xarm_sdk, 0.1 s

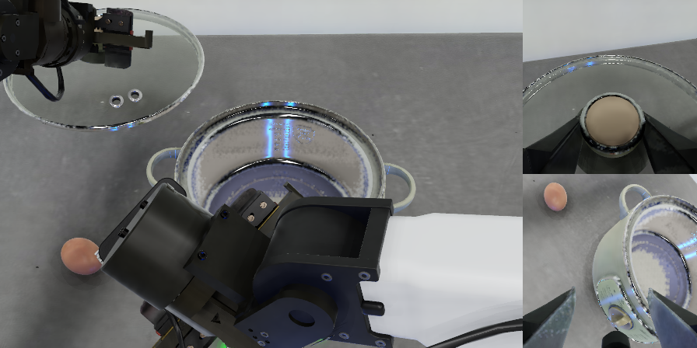R 259 67 186, 68 20 -70, 61 -68 40, 57. L 551 208 230, 83 -13 -54, -18 -98 -3, 46. Camera -42 32 617, 69 -2 -73, -2 -100 0
right.set_servo_cartesian([258.8, 66.9, 185.8, 150.3, -35.8, 60.5])
right.set_gripper_position(545)
left.set_servo_cartesian([550.8, 207.9, 229.7, -177.2, -57.4, -12.5])
left.set_gripper_position(439)

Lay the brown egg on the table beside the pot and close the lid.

right.set_servo_cartesian([268.0, 4.5, 184.5, 151.7, -39.3, 55.2])
right.set_gripper_position(553)
left.set_servo_cartesian([511.2, 144.6, 220.1, -176.2, -54.5, -21.2])
left.set_gripper_position(0)
